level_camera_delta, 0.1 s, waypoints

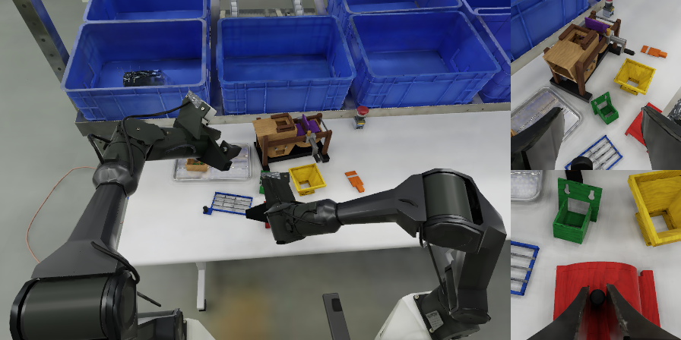R 61 668 416, 3 77 64, 100 -7 3, 12. L -64 474 457, 60 57 56, 68 0 -73, 60. Camera 733, 0 78 63, 100 0 0

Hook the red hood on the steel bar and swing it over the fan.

R503480500500500501488 L500500500499500501501
